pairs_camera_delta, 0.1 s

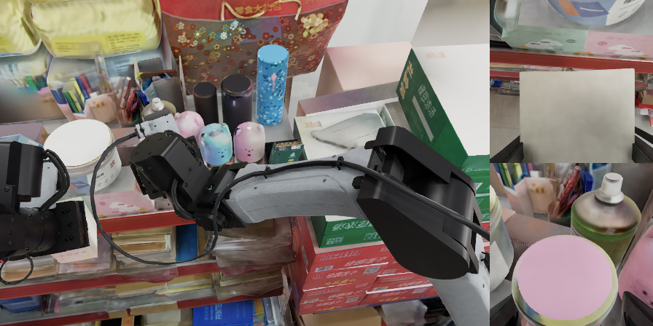R -154 -18 693, -43 -39 82, 88 -40 27, 69. L -287 105 598, -11 16 98, 98 -17 14, 60. Camera 670, 0 -61 -79

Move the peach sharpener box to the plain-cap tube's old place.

R: position x=+19 y=+16 z=-37 rotation rx=-1.3 ry=-1.1 rz=-1.9 grip=+1 | L: position x=+0 y=+0 z=+0 grip=-11
